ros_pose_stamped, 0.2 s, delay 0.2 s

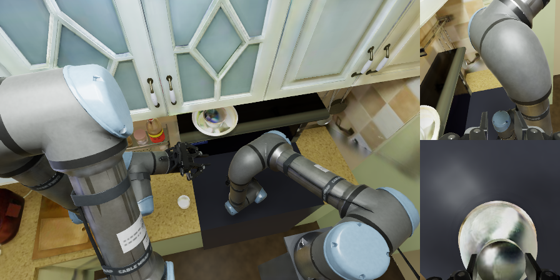R 464 -262 102, 0 -1 -100, 79 -61 0, 54. L 395 -40 781, 14 -85 -51, -97 0 -26, 32. Camera -2 26 1561, 52 -11 -85, -20 -98 0
right_pose: {position: {x: 0.4641, y: -0.2624, z: 0.1016}, orientation: {x: 0.898, y: 0.441, z: -0.002, w: 0.002}}
right_gripper: {position: 0.0544}
left_pose: {position: {x: 0.3949, y: -0.0400, z: 0.7805}, orientation: {x: 0.570, y: -0.657, z: 0.421, w: 0.258}}
left_gripper: {position: 0.0324}

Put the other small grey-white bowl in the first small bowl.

right_pose: {position: {x: 0.4672, y: -0.2609, z: 0.1077}, orientation: {x: 0.898, y: 0.441, z: 0.000, w: 0.002}}
right_gripper: {position: 0.0144}
left_pose: {position: {x: 0.3947, y: -0.0400, z: 0.7806}, orientation: {x: 0.570, y: -0.657, z: 0.421, w: 0.258}}
left_gripper: {position: 0.0317}
